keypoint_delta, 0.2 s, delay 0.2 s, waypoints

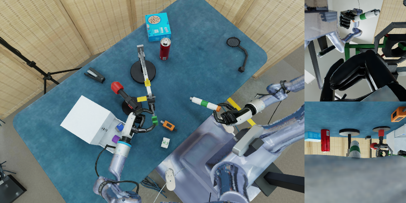R 293 750 200, -79 36 49, -53 -1 -85, 25, tips -23 94 112, -42 113 138, -31 76 72, -48 78 65, -63 79 55. L 2 718 142, 95 -23 22, -20 11 97, 48, tips 12 89 122, 31 127 141, 29 79 84, 44 75 72, 59 76 62. Camera 920, 0 96 30, 100 0 0

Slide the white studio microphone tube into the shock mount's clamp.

R500500499487500480513500523t500500500i500499500 L508509500507494464492502537t497506490i499484496m500500500
